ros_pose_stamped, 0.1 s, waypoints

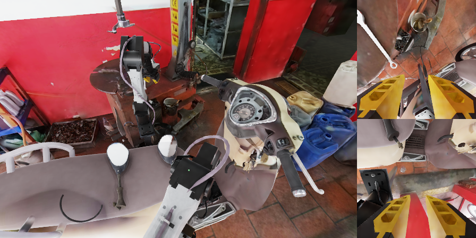R 116 -238 150, 29 7 -95, 95 2 30, 28. L 117 589 85, 16 13 -98, 78 -62 5, 44. Camera -31 -416 718, 22 68 -70, 95 -31 0
right_pose: {position: {x: 0.1164, y: -0.2380, z: 0.1500}, orientation: {x: 0.689, y: 0.709, z: 0.131, w: 0.081}}
right_gripper: {position: 0.0279}
left_pose: {position: {x: 0.1170, y: 0.5887, z: 0.0845}, orientation: {x: -0.895, y: -0.434, z: -0.100, w: 0.023}}
left_gripper: {position: 0.0436}

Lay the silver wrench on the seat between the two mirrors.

right_pose: {position: {x: 0.1155, y: -0.2380, z: 0.1499}, orientation: {x: 0.689, y: 0.708, z: 0.132, w: 0.079}}
right_gripper: {position: 0.0281}
left_pose: {position: {x: 0.0842, y: 0.6532, z: 0.0863}, orientation: {x: -0.827, y: -0.550, z: -0.093, w: 0.071}}
left_gripper: {position: 0.0441}
